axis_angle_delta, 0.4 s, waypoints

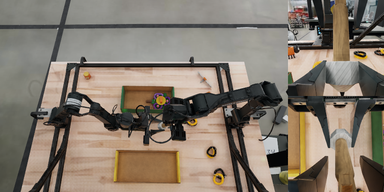R -46 -102 174, 1 38 -93, 100 -2 1, 39. L -46 -69 120, -3 -100 -4, -100 3 0, 36. Camera -301 6 1047, 41 1 -91, 0 -100 -1

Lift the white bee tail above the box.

right position: -0.1 -1.7 4.2; rotation: -0.28 -0.02 0.96 0.2; gripper: 8.0
left position: 0.0 0.0 0.0; rotation: -0.74 -0.18 0.64 0.1; gripper: 0.0
